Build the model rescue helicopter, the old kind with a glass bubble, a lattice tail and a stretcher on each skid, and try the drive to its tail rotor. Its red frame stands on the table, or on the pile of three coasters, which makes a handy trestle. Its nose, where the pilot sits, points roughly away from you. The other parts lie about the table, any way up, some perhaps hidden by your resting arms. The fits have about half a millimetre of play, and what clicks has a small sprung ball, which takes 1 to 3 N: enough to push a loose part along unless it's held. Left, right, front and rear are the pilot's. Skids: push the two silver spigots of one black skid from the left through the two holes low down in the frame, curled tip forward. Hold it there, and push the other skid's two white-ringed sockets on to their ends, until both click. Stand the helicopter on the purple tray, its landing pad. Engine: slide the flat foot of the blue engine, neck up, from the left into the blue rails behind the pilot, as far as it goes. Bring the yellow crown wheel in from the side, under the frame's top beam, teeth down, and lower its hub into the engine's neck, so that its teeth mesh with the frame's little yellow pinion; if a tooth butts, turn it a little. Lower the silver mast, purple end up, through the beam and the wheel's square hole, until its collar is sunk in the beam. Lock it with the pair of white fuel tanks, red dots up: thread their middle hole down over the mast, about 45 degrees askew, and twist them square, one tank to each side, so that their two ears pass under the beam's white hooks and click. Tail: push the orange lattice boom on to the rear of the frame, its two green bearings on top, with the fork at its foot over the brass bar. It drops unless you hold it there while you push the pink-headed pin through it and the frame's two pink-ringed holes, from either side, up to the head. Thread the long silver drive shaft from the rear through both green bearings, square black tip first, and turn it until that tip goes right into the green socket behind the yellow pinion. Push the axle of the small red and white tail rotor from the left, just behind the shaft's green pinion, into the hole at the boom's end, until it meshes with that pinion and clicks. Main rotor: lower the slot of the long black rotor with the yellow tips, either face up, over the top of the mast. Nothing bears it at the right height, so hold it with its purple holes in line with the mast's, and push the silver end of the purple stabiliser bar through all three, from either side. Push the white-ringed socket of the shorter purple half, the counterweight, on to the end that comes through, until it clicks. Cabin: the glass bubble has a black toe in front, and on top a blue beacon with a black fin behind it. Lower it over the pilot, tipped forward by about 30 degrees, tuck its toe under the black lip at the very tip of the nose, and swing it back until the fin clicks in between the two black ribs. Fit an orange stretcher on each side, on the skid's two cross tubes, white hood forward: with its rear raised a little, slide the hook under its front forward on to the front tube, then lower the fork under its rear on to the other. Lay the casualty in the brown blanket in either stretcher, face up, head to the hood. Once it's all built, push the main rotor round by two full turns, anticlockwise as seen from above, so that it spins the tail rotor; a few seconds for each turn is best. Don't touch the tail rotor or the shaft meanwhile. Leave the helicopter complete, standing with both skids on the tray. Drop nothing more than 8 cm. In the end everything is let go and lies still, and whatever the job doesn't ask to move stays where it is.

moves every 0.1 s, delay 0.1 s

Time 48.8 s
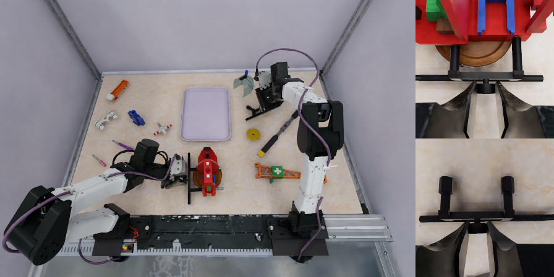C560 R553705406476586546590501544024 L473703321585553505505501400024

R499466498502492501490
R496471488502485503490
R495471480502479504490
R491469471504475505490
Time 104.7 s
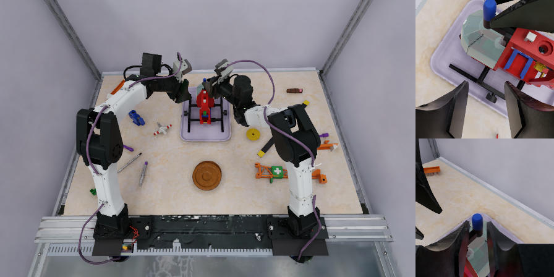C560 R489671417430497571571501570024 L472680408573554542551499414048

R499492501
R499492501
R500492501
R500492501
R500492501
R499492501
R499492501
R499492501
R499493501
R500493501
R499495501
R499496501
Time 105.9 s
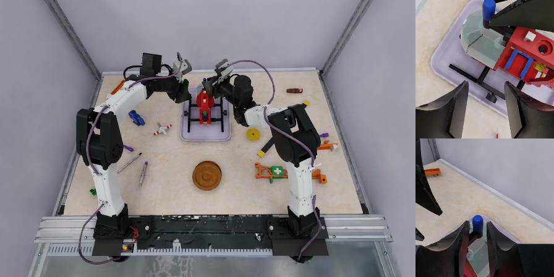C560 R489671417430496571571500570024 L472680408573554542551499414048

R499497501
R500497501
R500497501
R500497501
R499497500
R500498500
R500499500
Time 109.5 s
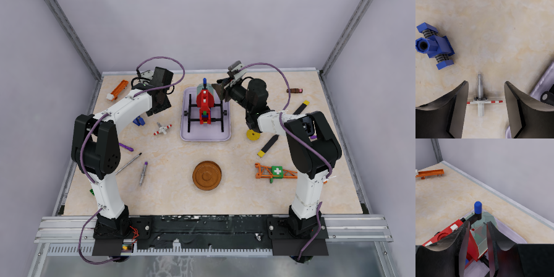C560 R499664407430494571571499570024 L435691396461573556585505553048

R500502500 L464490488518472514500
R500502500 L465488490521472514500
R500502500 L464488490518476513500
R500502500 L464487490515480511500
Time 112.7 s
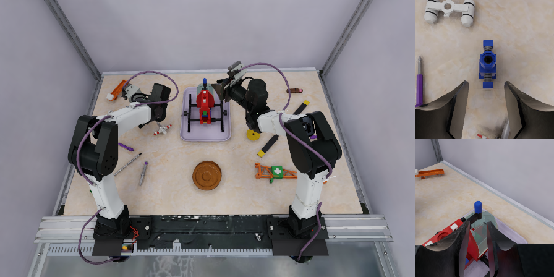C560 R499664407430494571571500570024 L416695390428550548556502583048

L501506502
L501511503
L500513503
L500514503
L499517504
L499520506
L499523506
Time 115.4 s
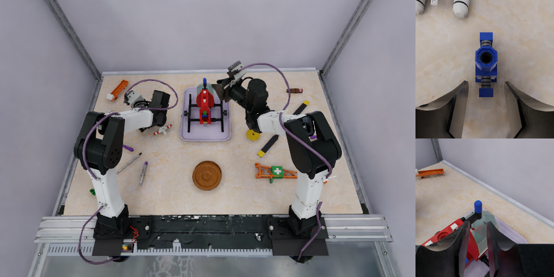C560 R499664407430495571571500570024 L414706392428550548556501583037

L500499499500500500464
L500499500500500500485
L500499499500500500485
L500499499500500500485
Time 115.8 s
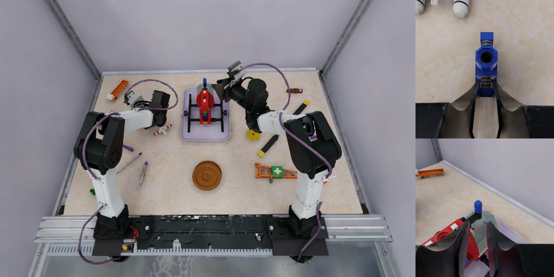C560 R499664407430495571571500570024 L414706392428550548556501583016

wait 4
R502497494493495497500 L500491499
R504494488487491494500 L501483500
R509493477481488493500 L502471499
R513481470481486494500 L503459500
R515480464483486497500 L506455504502501499490
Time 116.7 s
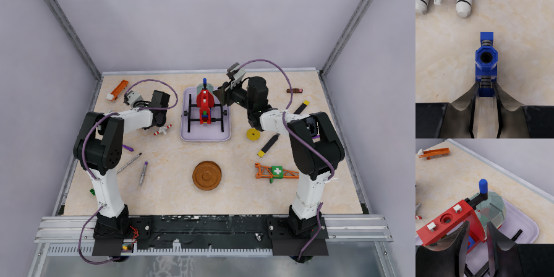C560 R501671403426511566567508574024 L414705391428551547556504582016

R514492460482485498500 L508455508505501499490
R509500468485488498500 L507464507505501499490
R507514470485489499500 L511470506504502499490
R507522472486489499500 L516471506504504499490
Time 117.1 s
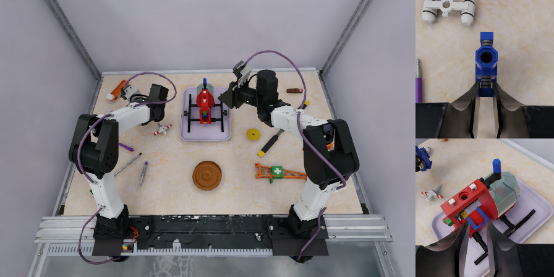C560 R505671394419526553559522578024 L414698391428552547557505582016

R508524472487490500500 L520468508505504499490
R509532475488491501500 L520467510500508498490
R507538479490492501500 L518468510494512497490
R503529485494493501500 L512472509494511498490
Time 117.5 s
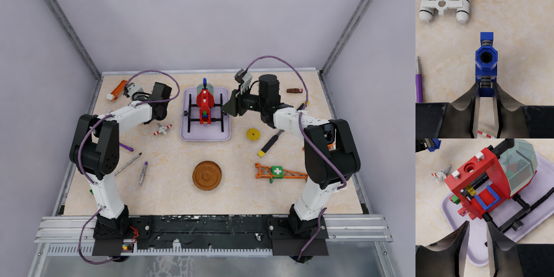C560 R507679388417532545554531578024 L418695391431553549561506579016

R502528491498495501500 L511476506490513497490
R501522495502496501500 L511479504487515497490
R501511498505497502500 L513478505484519496490
R501504500505497502500 L513479506483521496490
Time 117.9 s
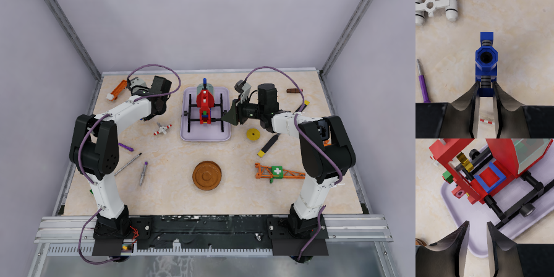C560 R508690384416536540552537577024 L422692392439561550571513570016

R501495502506498502500 L511483504482522496490
R500492503506498502500 L511487503482523496490
R500493502505498501500 L513491503482524495490
R501494501504498501500 L515493503482525495490
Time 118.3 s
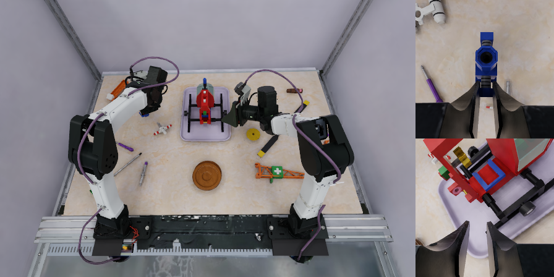C560 R508691384415534541552536577024 L425688393452572550583520552016

R501496500503498501500 L515496504482526495490
R501496500 L516498503483526495490
R500497500 L516498503484527494490
R499498499 L516497503485527493490
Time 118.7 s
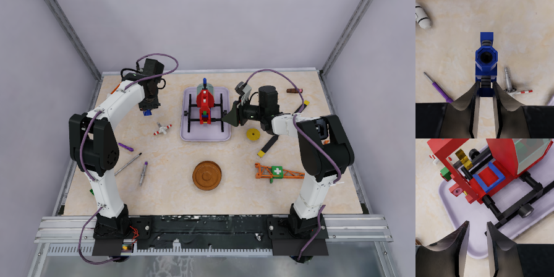C560 R508690384414532540550535579024 L429687394468583545594522525016

L517496503487528492490
L517496503488529492490
L518497503489529491490
L519496504490530490490
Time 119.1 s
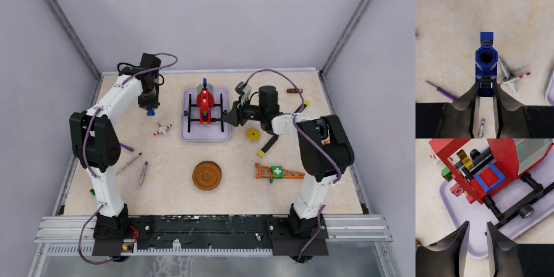C560 R508690384414532540550535579024 L432687394483590541598518501016

L520496504492530489490
L520496503493530489490
L520496503495530488490
L521495504496530487490
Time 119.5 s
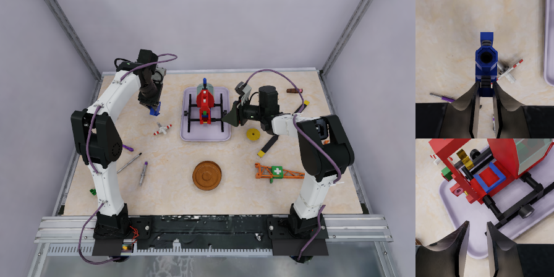C560 R508690384414532540550535579024 L436687394500594535596509475016

L521495504497530486490
L521495504498530486490
L522495504500530485490
L522495503501531484490
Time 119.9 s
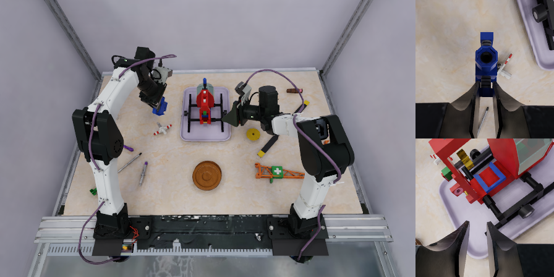C560 R508690384414532540550535579024 L440687395518594528587498451016

L523495503502530483490
L523494504504530482490
L523494504505529481490
L524493503506529480490
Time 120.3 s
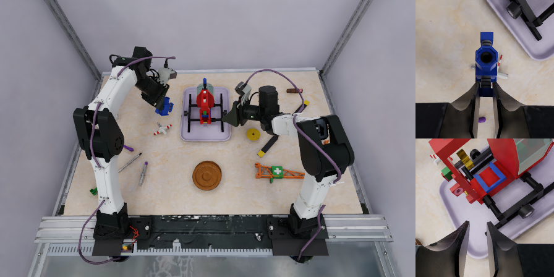C560 R508690384414532540550535579024 L443687395535591522571489430016

L525492504508528479490
L525491504509527478490
L525491504511526477490
L525492503512526476490
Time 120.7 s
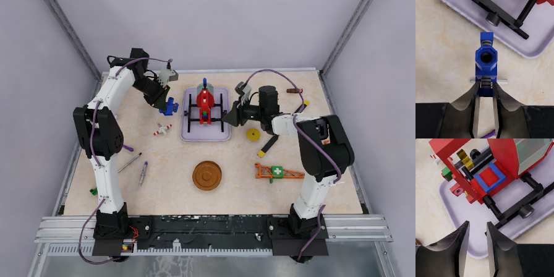C560 R508690384414532540550535579024 L448687395554583515548485413016

L524493503513525476490
L525496503513524475490
L525497503515523474490
L524496504516522474490
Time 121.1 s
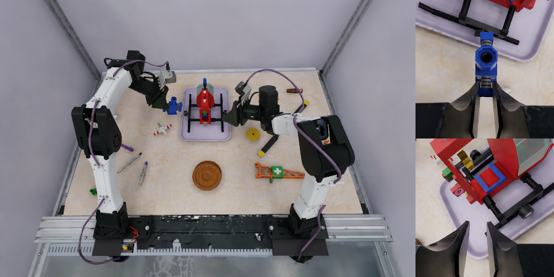C560 R508690384414532540550534580024 L451687396570571510526488404016

L531498504515521475490
L536497506515520476490
L533496505511515480490
L531499503506511485490
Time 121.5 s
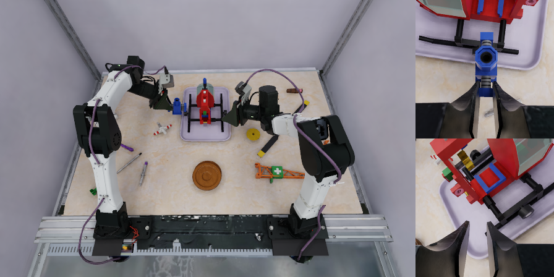C560 R508690384414532540550534580024 L456689397580559506510497401016

L531500501503508488490
L532500500502507490490
L530500499501506490490
L526499499500505491490
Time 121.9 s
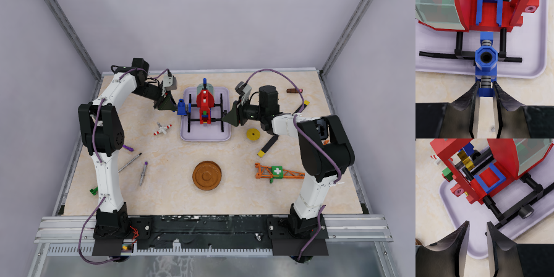C560 R508690384414532540550534580024 L460691398582557504505500400016

L523499499499503491490
L523499498499503491490
L524499498499502491490
L525497497498502492490
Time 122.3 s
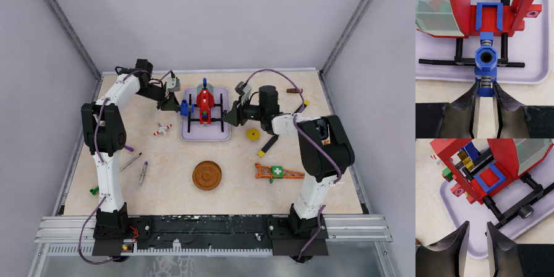C560 R508690384414532540550534580024 L462693398583556504504501400016

L523494498498502492490
L519491499499502492490
L516491499499502492490
L514491498499502492490
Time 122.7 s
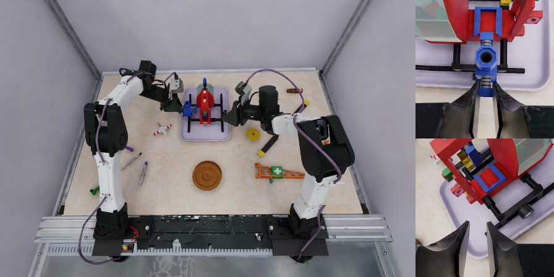C560 R508690384414532540550534580024 L465694398583556504503501400016

L514491497498502492490
L514492497498502492490
L513492497498502493490
L511494498499502494490
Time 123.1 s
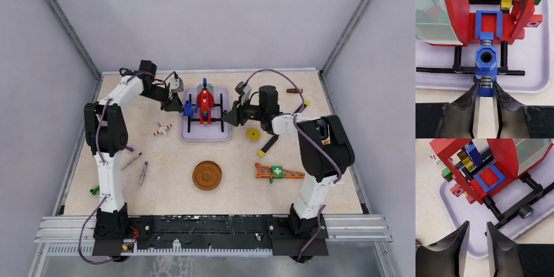C560 R508690384414532540550534579024 L467693398585553503503501400016

L507496498499502496490
L503498500
hold
L499498502
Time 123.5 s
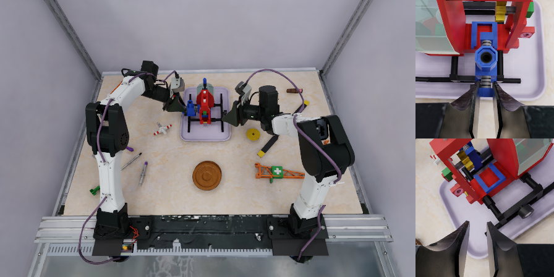C560 R508690384414532540550534579024 L469693397587550501502499400016

L499496502
L498496501
L498499499
L498501498
